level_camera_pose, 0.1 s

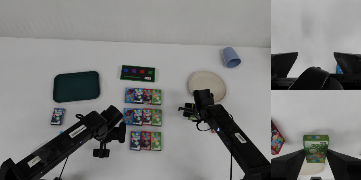R 286 831 334, 9 91 40, -97 0 24, 45. L -121 815 208, -3 100 8, 4 -8 100, 87. Camera 883, 1 88 48, 100 -1 0
R572708333509591540403500524045 L470704302497600508504492600087

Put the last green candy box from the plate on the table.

R566707327509591540402500522039 L461703301485598510506491599088
